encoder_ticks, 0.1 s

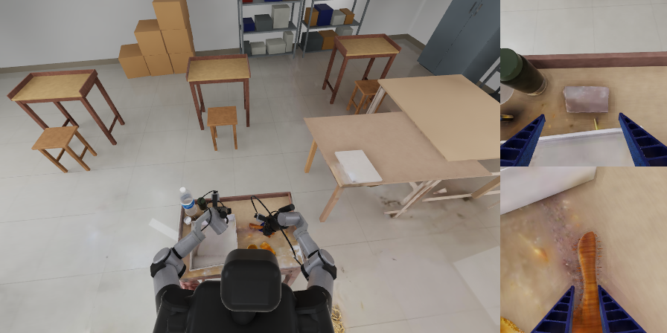R joints -50 -29 32 -59 -73 62 -148, 479 -71 21, 17 59 -79, 96 -28 -1, 28. L joints -48 36 -37 -92 18 78 35, 553 180 123, 65 10 -75, 11 -99 -3, 86. Camera -55 -30 1303, 62 2 -78, 1 -100 -1
1482,1720,2415,1372,1216,2758,360,28,1506,2453,1628,997,2249,2939,2448,86

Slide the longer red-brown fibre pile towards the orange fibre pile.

1480,1728,2419,1376,1218,2753,352,21,1506,2453,1628,997,2249,2939,2448,85
